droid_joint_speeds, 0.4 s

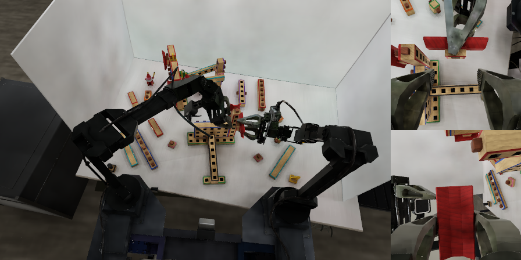R joints -9 3 57 91 84 -56, 267 -109 251, 20 97 -10, -13 -8 -99, 43. L joints -41 1 11 -31 60 -125, 265 -63 287, -3 -55 -84, -99 -7 8, 54. Camera -197 31 996, 50 3 -87, 7 -100 1

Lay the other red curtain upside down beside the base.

[0.08, 0.05, 0.01, 0.12, 0.03, -0.03, 1.00, 0.00, 0.00, 0.00, 0.00, 0.00, 0.00, 0.22]
